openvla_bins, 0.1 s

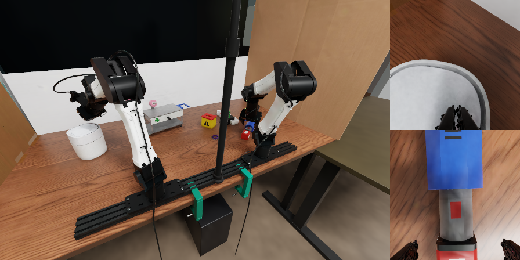R 322 -32 927, 19 63 76, 87 26 -43, 61. L -528 -60 758, -73 37 58, 39 -48 79, 0. Camera 528, 0 -86 -51

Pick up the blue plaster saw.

129 128 129 128 128 128 167 128 128 128 128 128 128 0
